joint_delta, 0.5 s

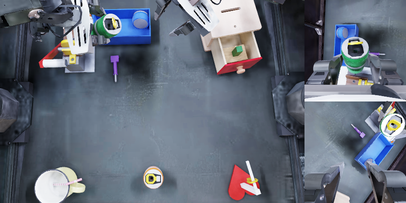R joints -29 4 3 15 61 102, 174 -35 220, -2 42 -91, 70 65 29, 43. L joints 26 -9 25 6 49 -159, 185 118 189, 25 -33 -91, -97 -7 -24, 53. Camera -108 3 744, 18 0 -98, -2 -100 0

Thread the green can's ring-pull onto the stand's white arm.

R549562393470461689501 L500503500500500502459
